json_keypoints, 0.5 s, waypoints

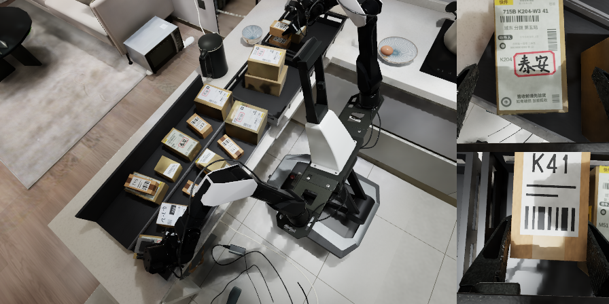R 464 -406 117, 66 6 -75, 8 -100 -1, 56. L 271 732 125, 59 32 -74, 47 -88 -1, 99. Camera -2 564 929, 33 -28 -90, -79 -60 -11
{"right": {"points": [384.9, -413.2, 207.1, 460.9, -368.1, 117.5, 467.2, -443.9, 116.9]}, "left": {"points": [199.9, 692.8, 213.7, 299.0, 679.1, 124.5, 242.5, 784.4, 125.6]}}

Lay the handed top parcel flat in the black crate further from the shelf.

{"right": {"points": [385.3, -413.8, 207.5, 463.8, -389.9, 118.3, 466.4, -424.5, 118.1]}, "left": {"points": [196.6, 698.8, 203.7, 295.9, 685.4, 114.3, 237.0, 790.5, 114.2]}}
